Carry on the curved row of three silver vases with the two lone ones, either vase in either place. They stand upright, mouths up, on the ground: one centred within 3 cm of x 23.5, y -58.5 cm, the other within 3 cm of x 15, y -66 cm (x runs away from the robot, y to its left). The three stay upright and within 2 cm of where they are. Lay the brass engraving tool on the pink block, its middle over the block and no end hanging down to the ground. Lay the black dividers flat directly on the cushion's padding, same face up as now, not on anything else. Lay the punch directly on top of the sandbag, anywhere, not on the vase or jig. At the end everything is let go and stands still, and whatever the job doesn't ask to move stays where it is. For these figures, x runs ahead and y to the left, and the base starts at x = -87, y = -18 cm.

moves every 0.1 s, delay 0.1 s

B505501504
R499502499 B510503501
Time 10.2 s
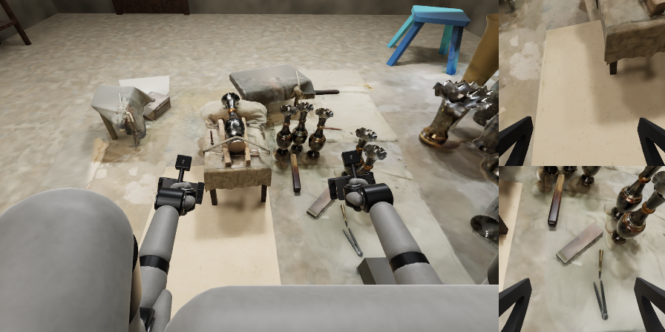C545 R577659384509566575598481505089e571605267 L442662380488568572598519499089e454605265

R499502499 B514504500
B517505500
B518506500
B519506500
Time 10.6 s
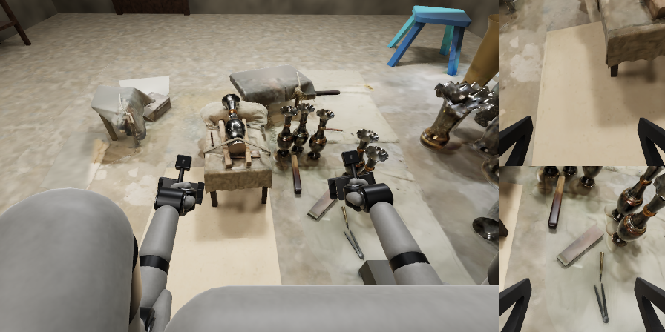C545 R581657390509566575598481505089e574603272 L446660387488568572598519498089e457603271

B519506500
B519506500
B519506500
B519506500
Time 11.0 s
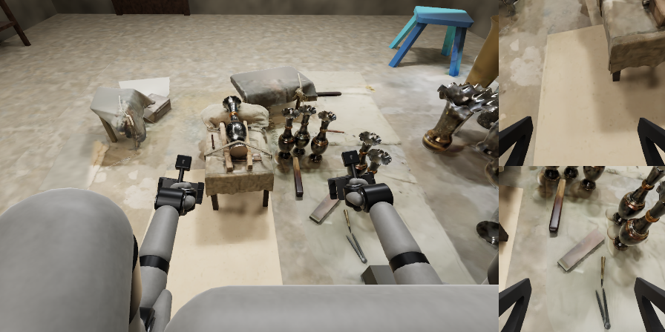C546 R577662387509566575598481505089e570609269 L441666384488568572598519498089e453609268

B519505499
B518505500
B518505500
B518506500
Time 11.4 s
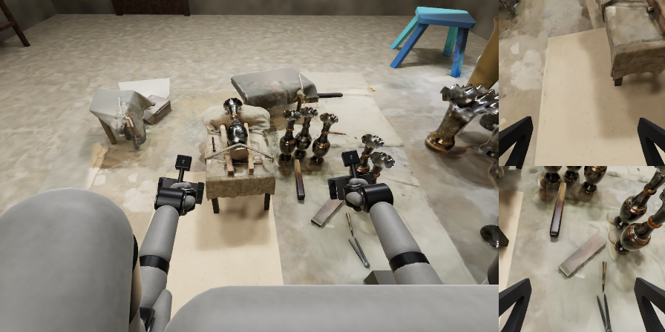C546 R580660386509566575598481506089e574606268 L444663381487568572598519499089e457606266

B518506500
B519506500
B519506500
B519506500
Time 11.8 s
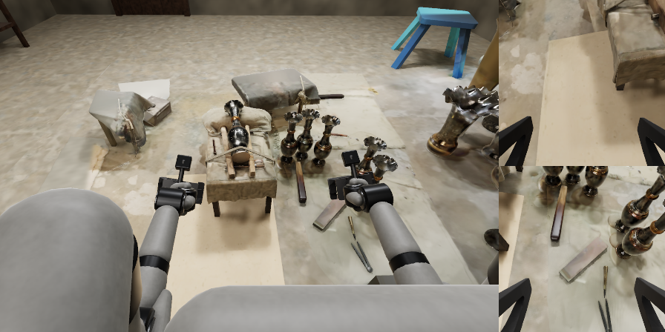C545 R582657390509566575598481505089e575603273 L446660387488568572598519498089e458604271

B519506500
B519506500
B519506500
B519506500
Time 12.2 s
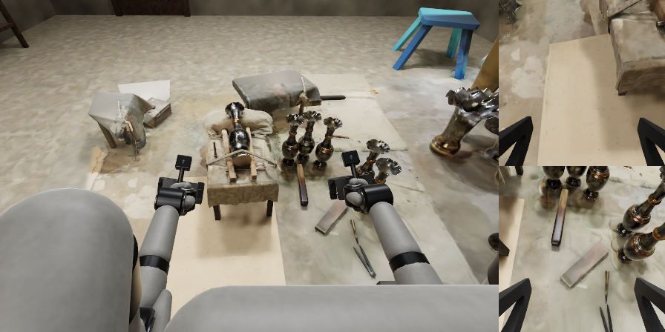C546 R578656387509566575598481505089e571603269 L443660384488568572598519498089e454603268

B519506499
B518506499
B518506500
B518506500
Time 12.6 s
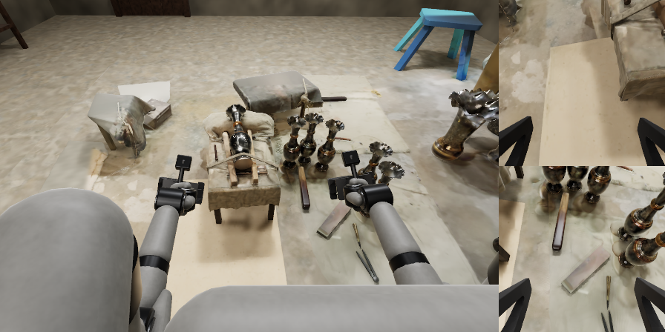C546 R582658384509566575598481505089e575604267 L447661381488568572598519498089e458604265

B519506500
B519505500
B519505500
B519505500
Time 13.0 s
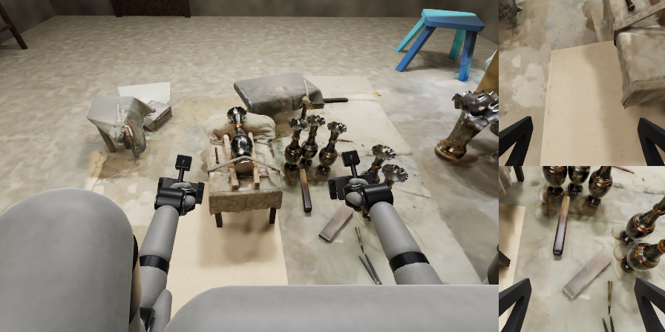C546 R580657386509566575598481505089e573603269 L445660383488568572598519498089e456604267

B519506500
B519506500
B519506500
B518506500
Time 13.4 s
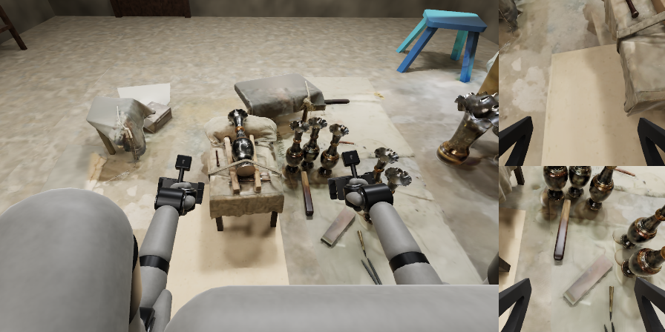C545 R582652386510566574598481504089e575598269 L447655384489568572598519497089e457598268

B518506500
B518506500
B519506499
B519506499
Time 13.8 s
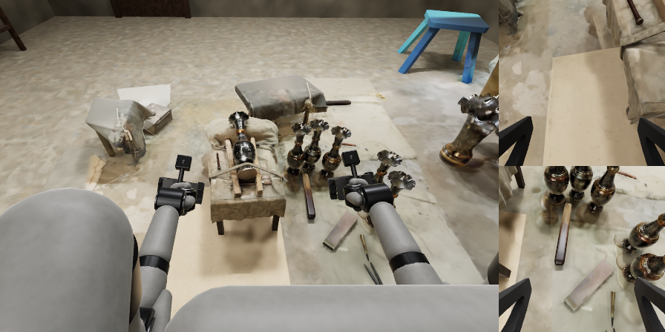C545 R580657387509566575598481505089e573603269 L445660383488568572598519498089e456604268

B519506500
B519506500
B518506500
B518506500
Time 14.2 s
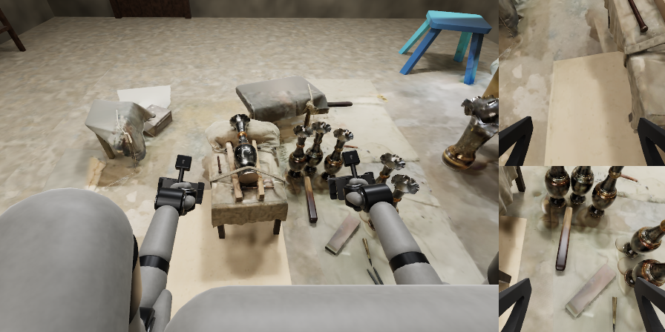C546 R580659387509566575598481506089e574605269 L445662383488568572598519499089e457606267

B518506500
B519506500
B519506500
B519505500
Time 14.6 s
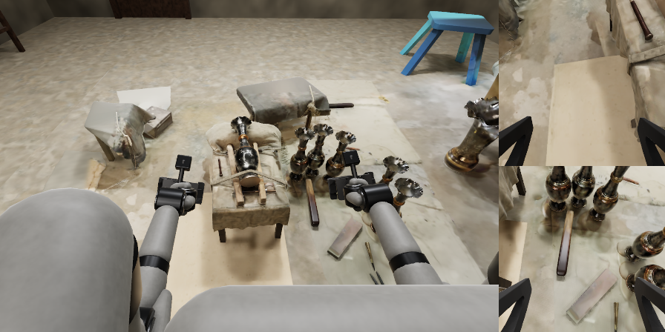C546 R580659386509566575598481505089e573606269 L445662383488568572598519498089e456606267

B519505500
B519505500
B519506499
B519506499
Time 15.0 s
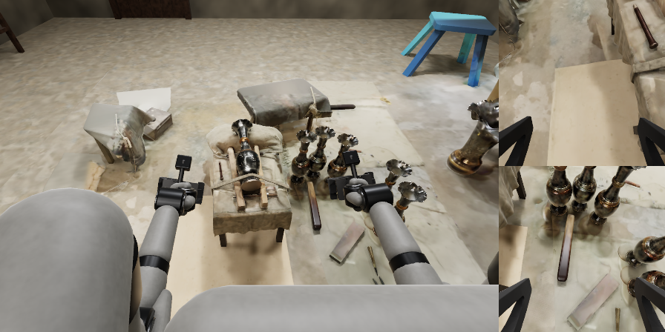C546 R581659383510566575598481504089e574605265 L446662380488568572598519498089e457605264

B519506500
B518506500
B518506500
B518506500
